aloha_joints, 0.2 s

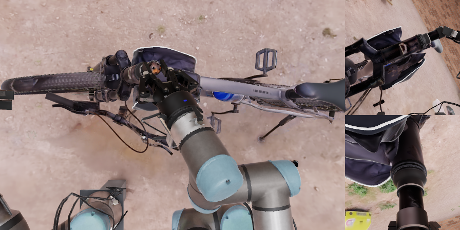R joints 96 -117 117 -145 -73 12, 441 25 938, 75 37 -54, -21 92 33, 36. L joints 121 -80 76 -32 -142 269, 376 368 886, -2 -93 -36, -48 -31 82, 54. Camera 299 21 1610, 5 -5 -100, -1 -100 5
[2.116, -1.392, 1.327, -0.567, -2.472, 4.689, 0.62, 1.677, -2.043, 2.039, -2.530, -1.282, 0.209, 0.41]

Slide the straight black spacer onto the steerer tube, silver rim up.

[2.116, -1.392, 1.327, -0.567, -2.472, 4.689, 0.62, 1.705, -2.024, 2.079, -2.590, -1.304, 0.225, 0.00]
